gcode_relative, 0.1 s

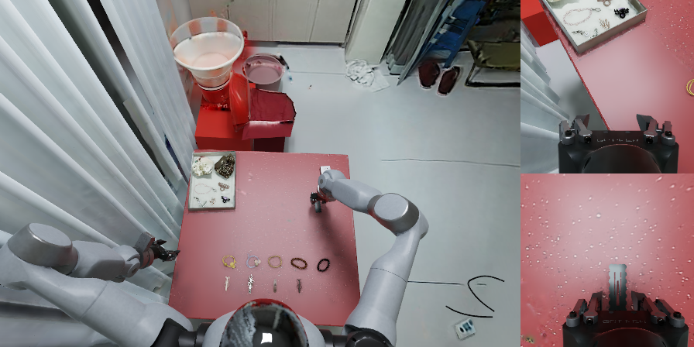R 581 -222 19, 12 2 -99, 10 -100 0, 41. L 329 382 111, 40 -22 -89, -48 -88 0, 71. Camera 33 3 1357, 46 3 -89, 5 -100 -1

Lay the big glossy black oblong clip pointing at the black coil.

T1 G91 G1 X0.0 Y0.0 Z0.0 A0.0 B0.0 C0.0 S41.8
